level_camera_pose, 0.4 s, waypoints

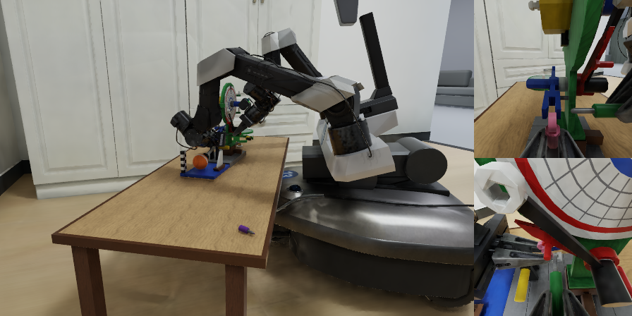R -4 189 1090, -68 70 20, 31 3 95, 12. L -71 213 1094, 30 21 93, 95 -1 -31, 11. Camera 600, 0 25 97, 100 0 0
R499547522432570520531503595012 L482553523530521593595499469011

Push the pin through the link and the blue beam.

R499547523432570520531503595000 L482552524529528592595499470000
